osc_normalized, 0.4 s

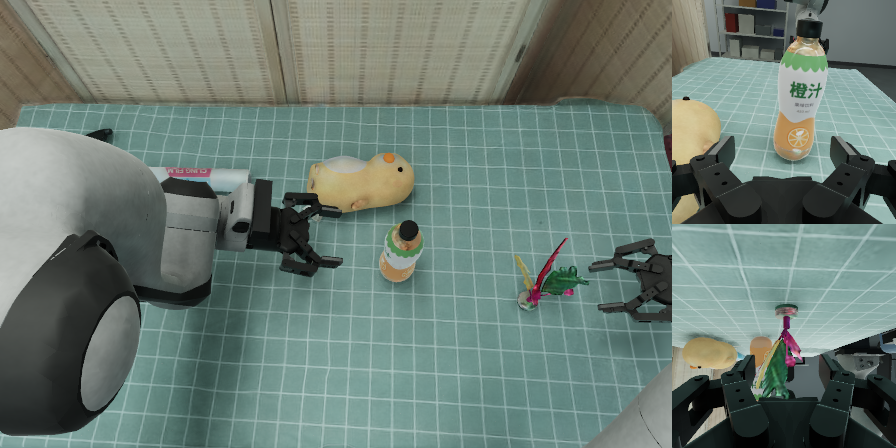R 329 -495 93, 1 91 -42, -100 2 0, 58. L 434 -52 111, -6 -95 -31, -100 3 8, 85. Camera 140 -45 880, 38 -1 -92, -4 -100 -1

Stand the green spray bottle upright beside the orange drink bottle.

[0.000, 0.000, 0.000, 0.000, 0.000, 0.000, -0.37, 0.130, 0.333, 0.012, 0.182, 0.173, 0.154, -0.99]
